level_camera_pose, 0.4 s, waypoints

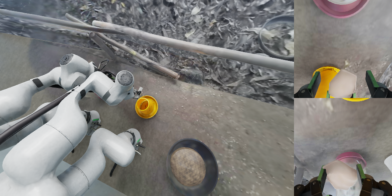R -309 725 237, -39 91 16, -39 -1 -92, 62. L -401 710 267, 14 99 -4, 22 1 98, 90. Camera 929, -18 96 21, 98 19 0
R423681309461591516461499408062 L400677317514599496522501598090

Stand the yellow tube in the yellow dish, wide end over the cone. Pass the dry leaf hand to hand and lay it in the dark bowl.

R452672290465591521447499415022 L392657319515599497523500597090
